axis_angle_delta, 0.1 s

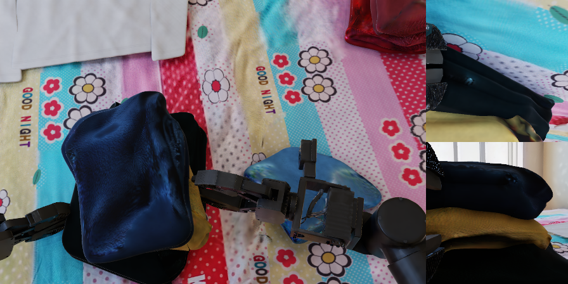R 395 9 148, 33 94 -10, -3 -9 -100, 53. L 392 282 42, 41 -73 -55, 28 -48 83, 6. Camera 155 2 819, 44 -4 -90, -8 -100 0

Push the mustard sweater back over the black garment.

right position: -1.2 -3.1 0.7; rotation: -0.40 -0.17 -0.90 0.3; gripper: 5.2
left position: -0.4 2.7 0.2; rotation: 1.00 0.10 -0.01 1.4; gripper: 1.7
